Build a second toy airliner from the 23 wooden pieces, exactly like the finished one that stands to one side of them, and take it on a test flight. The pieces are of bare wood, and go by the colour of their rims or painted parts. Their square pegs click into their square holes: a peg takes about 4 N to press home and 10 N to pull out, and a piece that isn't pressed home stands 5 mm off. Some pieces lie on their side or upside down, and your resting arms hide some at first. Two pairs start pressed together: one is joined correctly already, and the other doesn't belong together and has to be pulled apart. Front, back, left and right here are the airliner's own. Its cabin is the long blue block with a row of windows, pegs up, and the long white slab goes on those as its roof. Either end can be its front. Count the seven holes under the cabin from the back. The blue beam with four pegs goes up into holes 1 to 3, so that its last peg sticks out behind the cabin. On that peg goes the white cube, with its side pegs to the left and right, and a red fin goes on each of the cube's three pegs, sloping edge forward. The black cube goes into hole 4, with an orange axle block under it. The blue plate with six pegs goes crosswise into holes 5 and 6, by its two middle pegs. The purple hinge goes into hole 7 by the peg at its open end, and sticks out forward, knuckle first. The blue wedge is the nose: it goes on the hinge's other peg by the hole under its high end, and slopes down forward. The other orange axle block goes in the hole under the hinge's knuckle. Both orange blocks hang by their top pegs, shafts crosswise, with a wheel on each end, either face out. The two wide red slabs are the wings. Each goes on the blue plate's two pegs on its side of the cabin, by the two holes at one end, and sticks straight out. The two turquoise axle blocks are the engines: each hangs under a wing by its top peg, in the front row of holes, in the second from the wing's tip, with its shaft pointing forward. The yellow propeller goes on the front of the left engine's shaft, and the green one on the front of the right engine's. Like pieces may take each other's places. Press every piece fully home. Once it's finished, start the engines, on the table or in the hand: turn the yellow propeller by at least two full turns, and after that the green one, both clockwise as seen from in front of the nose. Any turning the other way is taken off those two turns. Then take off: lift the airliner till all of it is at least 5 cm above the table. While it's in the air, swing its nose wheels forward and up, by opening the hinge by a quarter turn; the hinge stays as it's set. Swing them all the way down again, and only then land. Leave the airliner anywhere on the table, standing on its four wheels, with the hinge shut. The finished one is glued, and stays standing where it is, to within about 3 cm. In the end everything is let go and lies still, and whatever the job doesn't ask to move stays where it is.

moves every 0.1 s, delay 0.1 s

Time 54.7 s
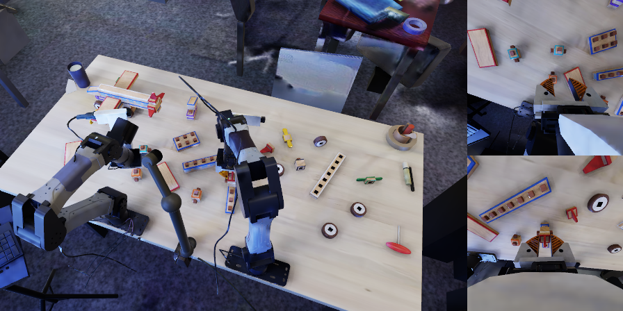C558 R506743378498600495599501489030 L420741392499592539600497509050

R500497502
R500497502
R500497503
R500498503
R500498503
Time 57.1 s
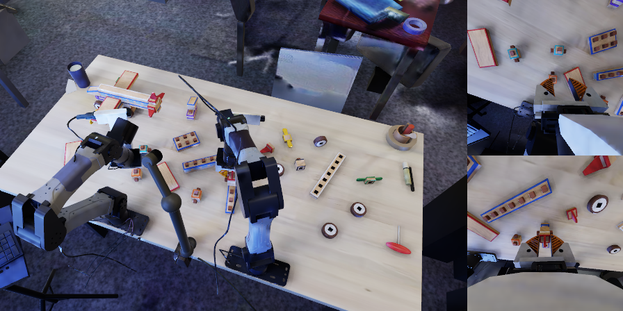C558 R506743379498600496599502490030 L420741392499592539600497509050

R500507499
R501510499496500499490
R501513498495500498490
R501512498495500498490
R501512499497500499490
R502512501500500500490
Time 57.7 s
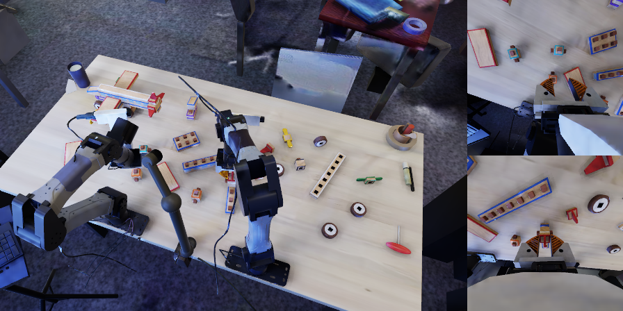C558 R506744378499600494599501490030 L420741392499592539600497509050

R502514499499500499490
R502516495497500499490
R502516493496500498490
R504517491495500498490
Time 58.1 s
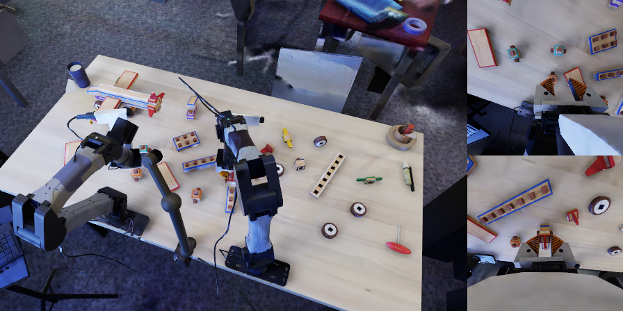C558 R506745379498600495600501490030 L420741392499592539600497509050

R504519490494500498490
R505521489493500497490
R505522487492500497490
R505524486491500497490
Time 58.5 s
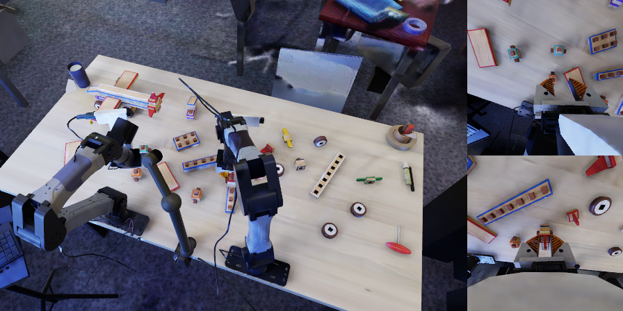C558 R506746379498600495600501490030 L420741392499592539600497509050

R506523486491501497490
R500500500500500500490
R500500500
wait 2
R500501500500500500522
R500501500500500500522
